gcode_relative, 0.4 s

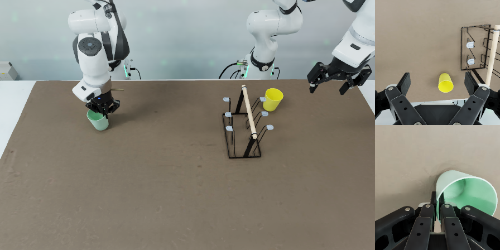R 414 -344 73, 1 -11 -99, 7 -99 11, 6. L 545 407 341, -5 -1 -100, -8 -100 1, 88. Camera 1057 -29 880, -59 2 -81, 2 100 1

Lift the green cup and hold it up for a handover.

T1 G91 G1 X9.6 Y33.0 Z82.5 A9.6 B3.7 C0.4 S0.4
